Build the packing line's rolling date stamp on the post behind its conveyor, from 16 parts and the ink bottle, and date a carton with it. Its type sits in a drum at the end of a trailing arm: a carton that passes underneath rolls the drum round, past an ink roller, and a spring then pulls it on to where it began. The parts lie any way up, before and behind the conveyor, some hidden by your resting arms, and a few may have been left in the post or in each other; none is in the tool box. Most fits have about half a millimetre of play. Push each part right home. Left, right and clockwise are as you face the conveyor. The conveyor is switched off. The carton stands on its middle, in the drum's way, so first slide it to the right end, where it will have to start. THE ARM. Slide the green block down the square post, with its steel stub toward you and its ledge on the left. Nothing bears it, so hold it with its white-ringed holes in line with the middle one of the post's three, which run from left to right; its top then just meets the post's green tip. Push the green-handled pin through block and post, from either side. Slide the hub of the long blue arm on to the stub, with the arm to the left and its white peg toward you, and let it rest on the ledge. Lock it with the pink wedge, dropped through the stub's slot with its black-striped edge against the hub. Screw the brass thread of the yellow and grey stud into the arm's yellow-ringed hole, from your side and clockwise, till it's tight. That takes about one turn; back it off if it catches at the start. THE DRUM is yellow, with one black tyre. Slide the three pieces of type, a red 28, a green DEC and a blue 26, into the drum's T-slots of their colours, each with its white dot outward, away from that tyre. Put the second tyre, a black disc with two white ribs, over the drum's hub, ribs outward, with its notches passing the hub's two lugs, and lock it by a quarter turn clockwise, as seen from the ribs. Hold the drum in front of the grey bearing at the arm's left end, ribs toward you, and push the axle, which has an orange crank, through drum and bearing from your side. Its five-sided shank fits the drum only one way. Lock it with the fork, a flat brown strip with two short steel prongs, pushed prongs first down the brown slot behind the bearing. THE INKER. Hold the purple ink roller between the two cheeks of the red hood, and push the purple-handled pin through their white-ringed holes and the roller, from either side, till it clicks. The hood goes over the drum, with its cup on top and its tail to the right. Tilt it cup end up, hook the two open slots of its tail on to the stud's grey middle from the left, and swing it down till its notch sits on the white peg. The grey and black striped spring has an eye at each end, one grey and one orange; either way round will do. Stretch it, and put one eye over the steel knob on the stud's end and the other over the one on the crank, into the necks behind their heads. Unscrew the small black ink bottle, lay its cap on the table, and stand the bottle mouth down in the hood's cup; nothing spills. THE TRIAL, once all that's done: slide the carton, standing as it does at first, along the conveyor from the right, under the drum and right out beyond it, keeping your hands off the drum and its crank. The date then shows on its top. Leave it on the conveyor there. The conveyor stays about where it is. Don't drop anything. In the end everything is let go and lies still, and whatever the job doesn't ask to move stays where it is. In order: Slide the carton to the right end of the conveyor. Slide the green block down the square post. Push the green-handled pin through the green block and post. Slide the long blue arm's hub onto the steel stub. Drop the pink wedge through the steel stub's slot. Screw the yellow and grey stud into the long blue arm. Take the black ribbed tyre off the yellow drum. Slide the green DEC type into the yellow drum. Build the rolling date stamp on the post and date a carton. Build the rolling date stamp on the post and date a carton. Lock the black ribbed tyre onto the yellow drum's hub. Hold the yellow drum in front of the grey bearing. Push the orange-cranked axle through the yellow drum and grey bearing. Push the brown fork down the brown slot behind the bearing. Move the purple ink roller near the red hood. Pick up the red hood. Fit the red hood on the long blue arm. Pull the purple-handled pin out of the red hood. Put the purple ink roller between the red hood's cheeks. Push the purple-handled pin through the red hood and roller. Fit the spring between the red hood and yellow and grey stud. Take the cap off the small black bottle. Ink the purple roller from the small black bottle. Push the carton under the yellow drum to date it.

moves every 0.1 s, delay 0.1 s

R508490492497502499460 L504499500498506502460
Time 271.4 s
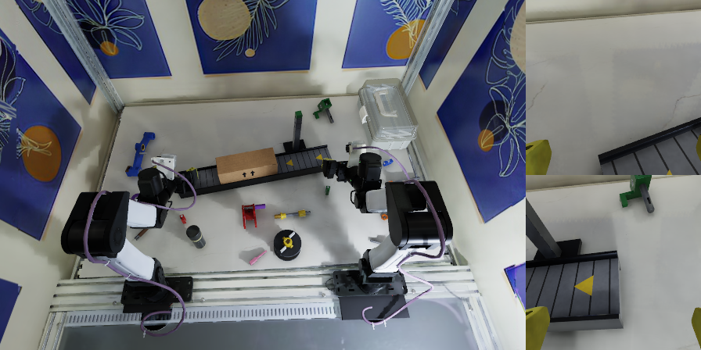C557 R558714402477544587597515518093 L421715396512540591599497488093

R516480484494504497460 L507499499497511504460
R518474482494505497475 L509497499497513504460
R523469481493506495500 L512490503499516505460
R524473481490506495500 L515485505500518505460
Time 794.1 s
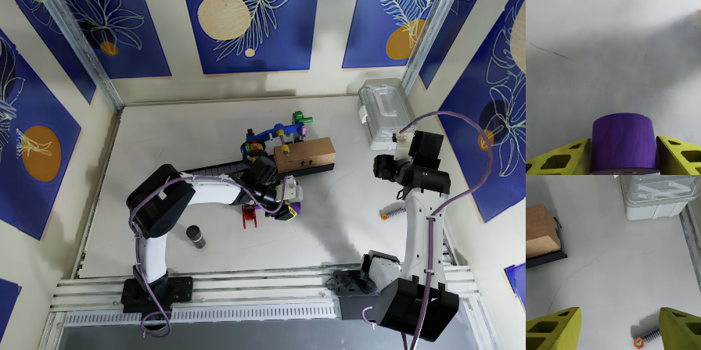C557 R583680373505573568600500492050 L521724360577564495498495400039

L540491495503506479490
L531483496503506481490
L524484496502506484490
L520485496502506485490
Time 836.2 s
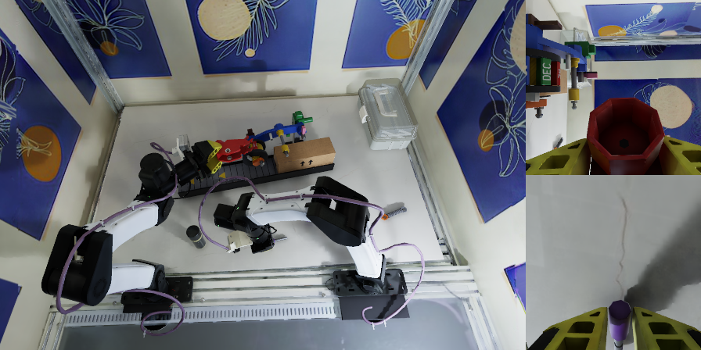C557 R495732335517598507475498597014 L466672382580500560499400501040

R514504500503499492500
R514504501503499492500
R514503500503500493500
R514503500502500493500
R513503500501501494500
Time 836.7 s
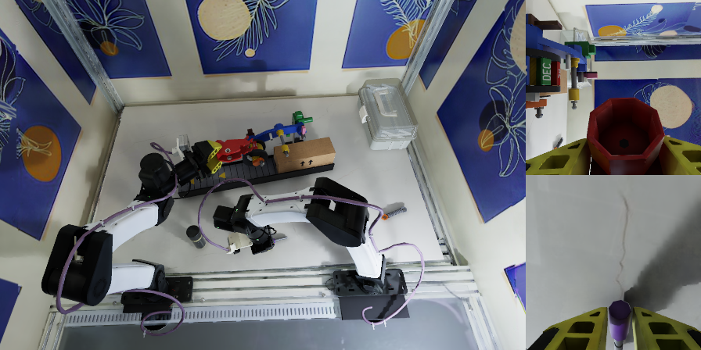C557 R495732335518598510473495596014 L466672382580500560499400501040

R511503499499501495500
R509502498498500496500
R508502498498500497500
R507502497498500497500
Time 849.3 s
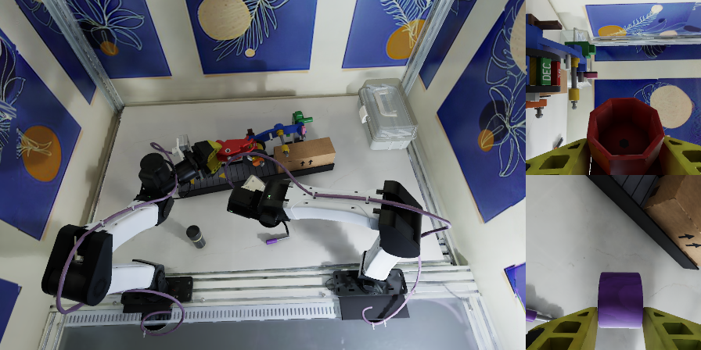C557 R503697355509578562558446560028 L466672382580500560499400501040

R477462515522481491490
R475461515522480492490
R474460514522480493490
R475459513522480493490
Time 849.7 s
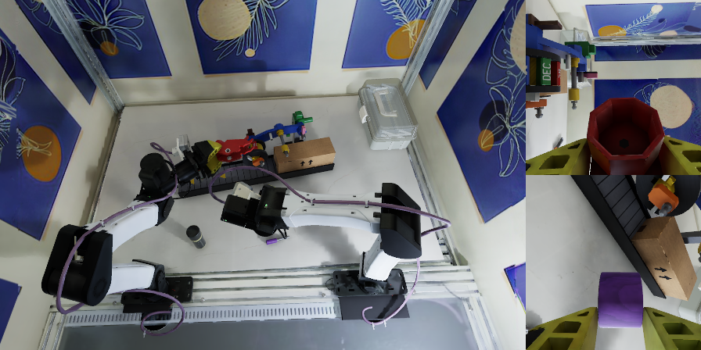C557 R497692355501569573537432563028 L466672382580500560499400501040

R476458512522481493490
R479458511522481493490
R481455510522482494490
R481452509523482495490
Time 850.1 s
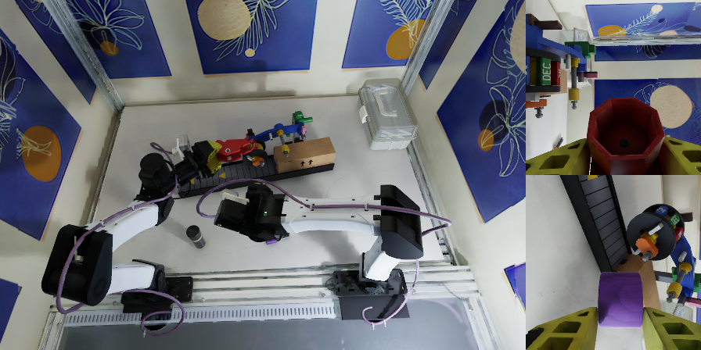C557 R488687356490559580513421559028 L466672382580500560499400501040

R480449509523482496490
R480449509523482497490
R487455509518489500490
R488456510517491501490
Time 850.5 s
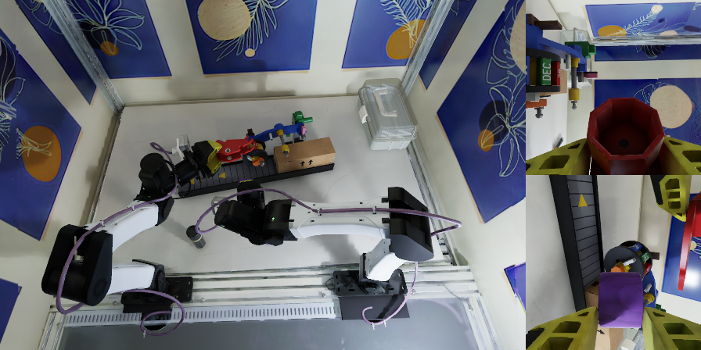C557 R482682356477548585492412547028 L466672382580500560499400501040

R489457511515492502490
R491459511515492503490
R495462510512495505490
R497466512509498507490
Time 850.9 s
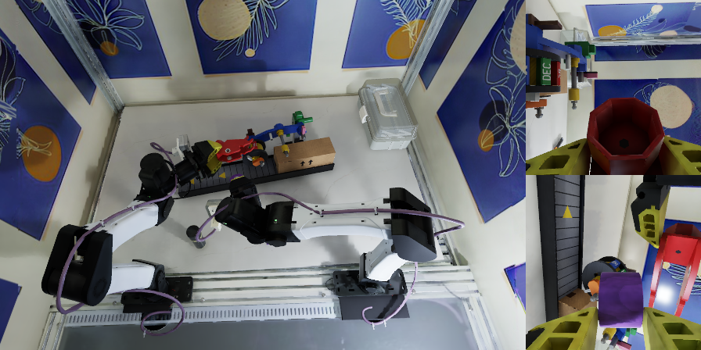C557 R478678357469541586480409536028 L466672382580500560499400501040

R498468514506500509490
R499472515504501509490
R500474517503502510490
R499474518503502510490
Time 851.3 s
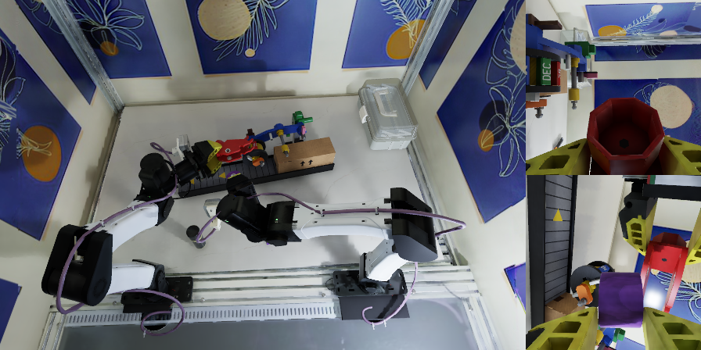C557 R476676358467538586478408532028 L466672382580500560499400501040

R498475517503502510490
R498475514503502510490
R498475512503502510490
R498476510503502510490
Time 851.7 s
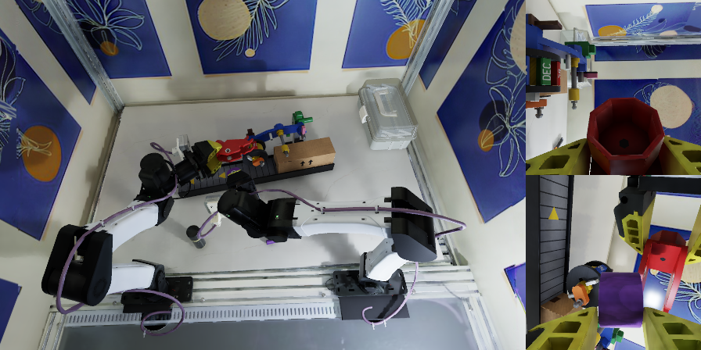C557 R476675360466538586478408532028 L466672382580500560499400501040

R499476510503503510490
R499476511503503510490
R499477511503503510490
R499478509503503509490
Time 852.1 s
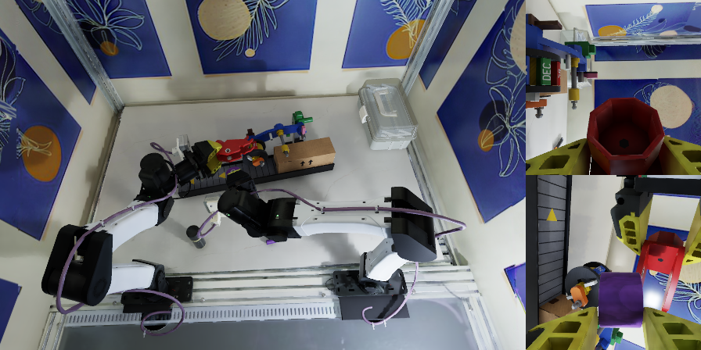C557 R476675361466537586479407532028 L466672382580500560499400501040

R499481505502502507490
R499484502502501505490
R501490501501501503490
R503495501
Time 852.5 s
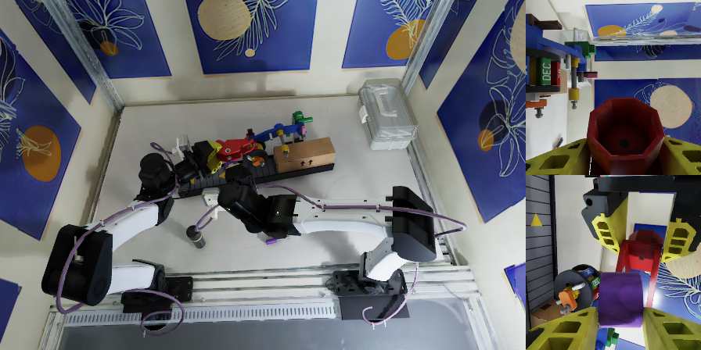C557 R475671362465534587485406530028 L466672382580500560499400501040

R503497501
R503497500
R503497500
R503497500
R502499500
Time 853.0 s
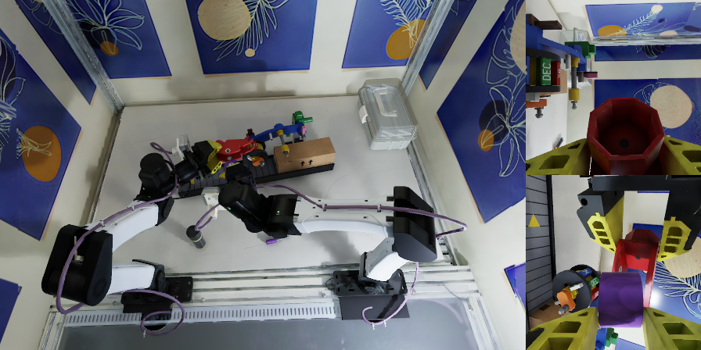C557 R475670363465533588486406530028 L466672382580500560499400501040

hold
R501502500
R501502500
R501502500
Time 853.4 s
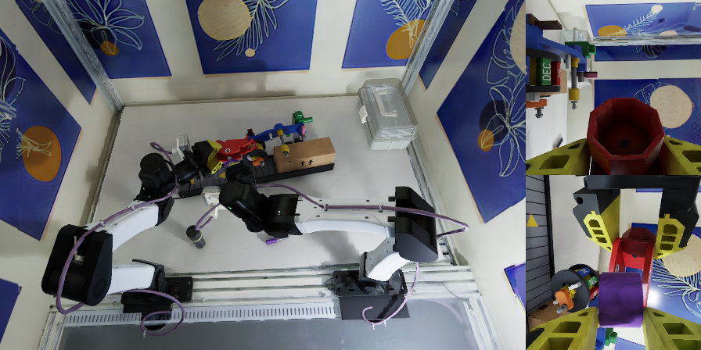C557 R475669363465533588487405530028 L466672382580500560499400501040

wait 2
R500502500
R500502500
R500502500
R499502503500500500507
R498502505
R498503508
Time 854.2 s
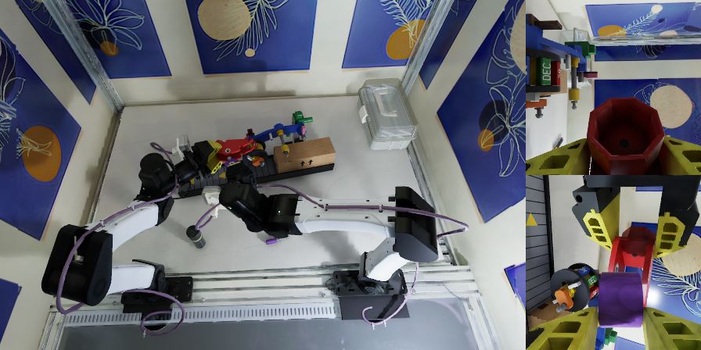C557 R476669363465533588487405530028 L466672382580500560499400501040

R496503509
R493503509501500500500
R490503508
R489504506
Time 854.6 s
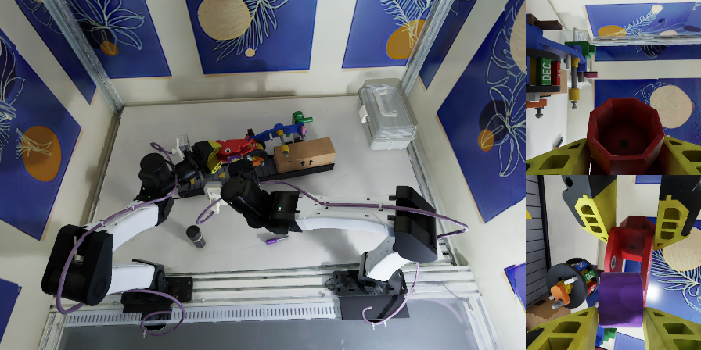C557 R477669366468532589488405530028 L466672382580500560499400501040

R489506504
R490508502
R489508501
R489508501
R489508501
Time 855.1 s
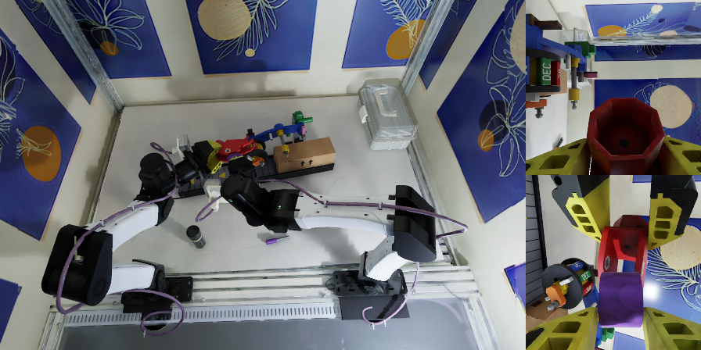C557 R477668367468531589489405529028 L466672382580500560499400501040

R491507501
R494503500
R496500500
R498500500
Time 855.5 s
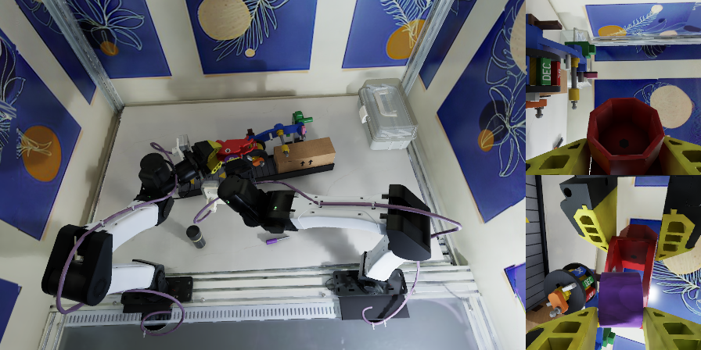C557 R475670367467532589487405529028 L466672382580500560499400501040

hold
hold
hold
hold
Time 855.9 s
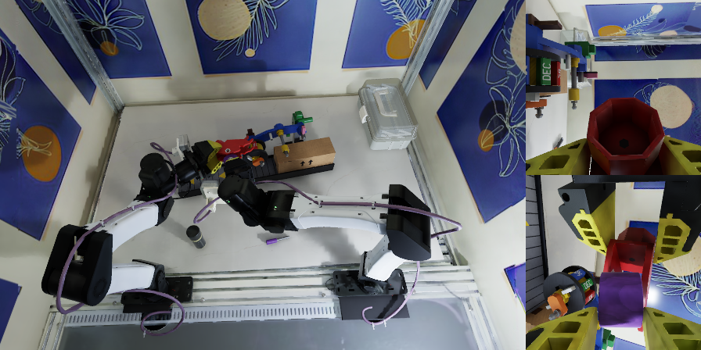C557 R474670367466531589488405529028 L466672382580500560499400501040

R500499500500500500500
R500496500501499501500
R500495499503499501500
R499495498505499502500
R500496498504499502500
R501498497503500502500
R502498497
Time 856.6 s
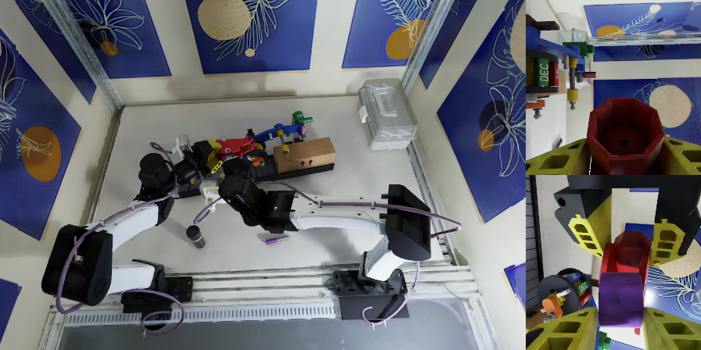C557 R473669367465529589488404527028 L466672382580500560499400500040

R502499497
R503499498
R503499498
R503498499
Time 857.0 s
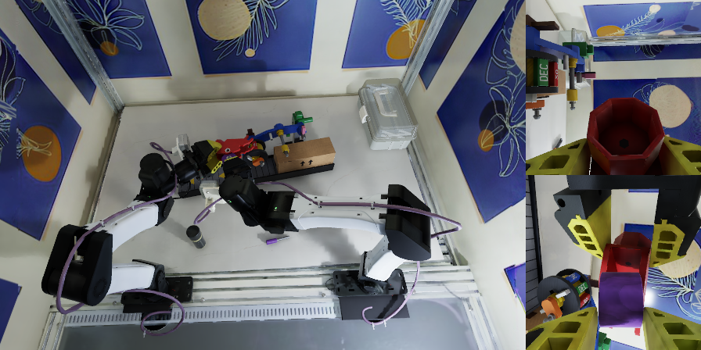C557 R473669367464528589488404526028 L466672382580499560499400500040

R504498499
R504498499
R504498499
R504498499
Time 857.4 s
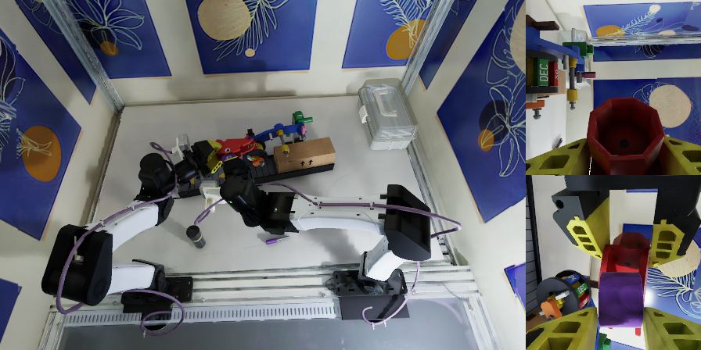C557 R473669367464527589489404525028 L466672382580499560499400500040

R503498498
R502498498
R502498498
R501498499
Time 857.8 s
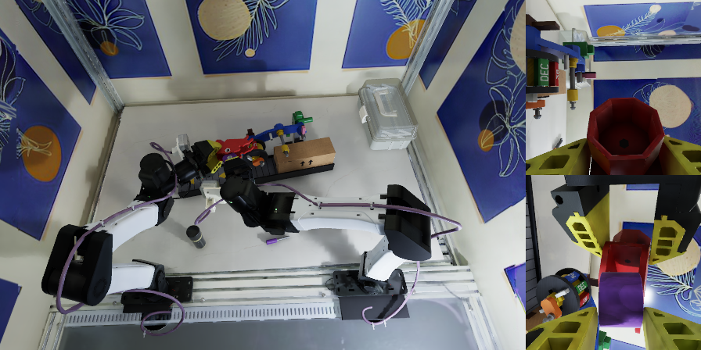C557 R474669367465527590489404525028 L466672382580500560499400500040

R501498499
hold
hold
hold
